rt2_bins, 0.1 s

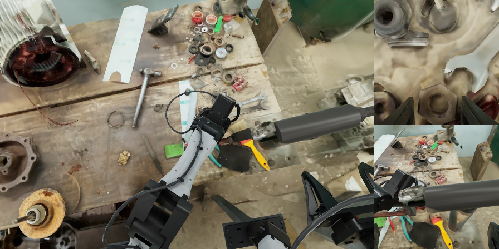R 189 -246 416, 83 0 -55, -2 -100 -3, 98. L 408 -142 14, 34 -27 -90, -63 -78 0, 43. Camera 235 -4 757, 22 -4 -97, -16 -99 0

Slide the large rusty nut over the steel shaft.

0 128 128 128 128 128 128 0 128 128 128 128 128 128 146
